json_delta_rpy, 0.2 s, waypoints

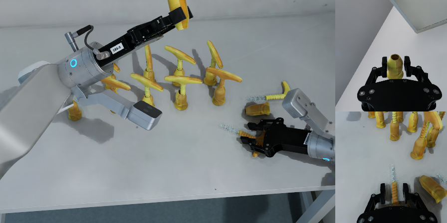R 609 -195 24, 41 78 -47, 88 -47 0, 32. L 584 -20 414, 12 -83 54, 69 -32 -65, 29. Camera 149 1 870, 52 -1 -85, -1 -100 1

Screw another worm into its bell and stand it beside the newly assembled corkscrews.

{"right": {"position": {"x": 0.9, "y": 0.4, "z": -10.5}, "rotation": {"roll": 0.3, "pitch": 0.2, "yaw": -0.4}, "grip": 0.46}, "left": {"position": {"x": 0.1, "y": 0.2, "z": 0.0}, "grip": 0.00}}
